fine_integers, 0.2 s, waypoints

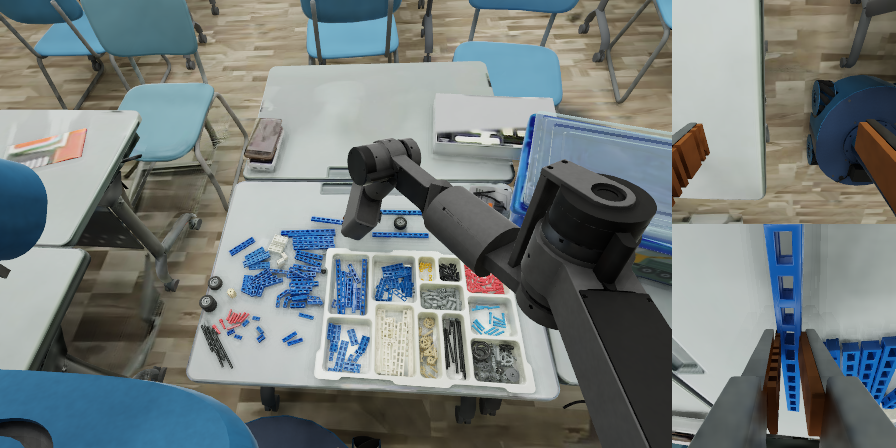R 551 -154 35, 17 37 -91, -98 16 -12, 8. L 305 434 224, -2 -3 -100, 7 -100 2, 68. Camera 79 -212 749, 54 10 -84, 7 -100 -7
55096,-15437,3504,-18055,20670,2383,774,30530,43409,22450,31146,1012,-308,6800

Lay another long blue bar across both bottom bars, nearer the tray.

55121,-18548,4647,-15666,22368,1600,312,30526,43388,22446,31138,1013,-327,6800
